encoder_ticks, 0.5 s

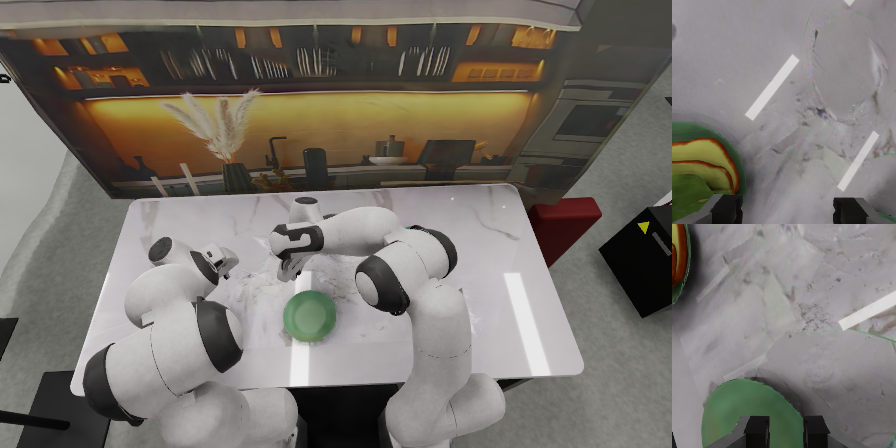R joints 11 34 23 -111 13 127 7, 451 127 94, -41 20 -89, 77 -45 -46, 18. L joints 6 -4 16 -152 -23 148 52, 402 361 168, 11 -20 -97, 55 -80 23, 49. Camera -94 -4 1219, 55 -1 -84, -5 -100 -2
2171,2434,2304,786,2196,3490,2125,18,2114,2001,2227,322,1785,3726,2641,49

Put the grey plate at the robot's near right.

2022,2382,2247,709,2229,3508,2001,20,2048,2243,2106,538,1576,3722,2832,34
